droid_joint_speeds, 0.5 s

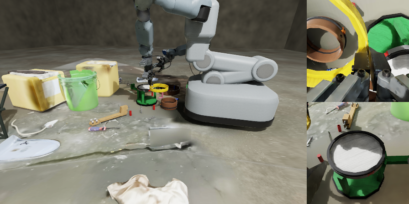R joints -88 42 30 106 21 -5 -47, 358 -180 272, 44 75 -50, 86 -51 0, 101. L joints -37 -56 114 -110 125 -24 -16, 329 90 218, -5 -26 -97, 98 -18 0, 3. Camera 43 1275 603, 20 -89 -40, -98 -22 0

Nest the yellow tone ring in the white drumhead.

[0.00, 0.00, 0.00, 0.00, 0.00, 0.00, 0.00, 0.00, 0.08, -0.24, -0.16, 0.28, -0.13, -0.03, -0.12, 1.00]
